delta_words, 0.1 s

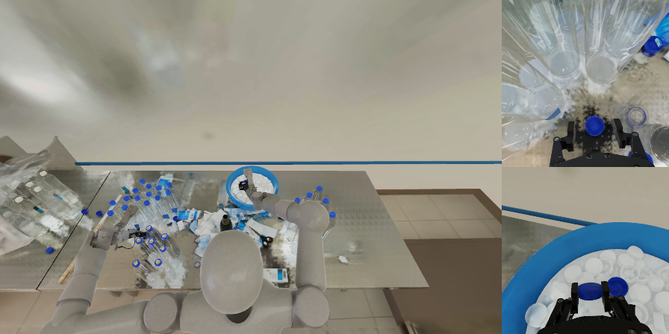R -29 1010 822, -33 44 84, 93 0 37, 28. L -571 1057 514, 13 82 56, 98 0 -21, 50. Camera 1115, 1 72 69, 100 -2 0

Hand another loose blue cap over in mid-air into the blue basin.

R tipaway 0 close 8 L right 1 down 1 tipaway 0 open 1
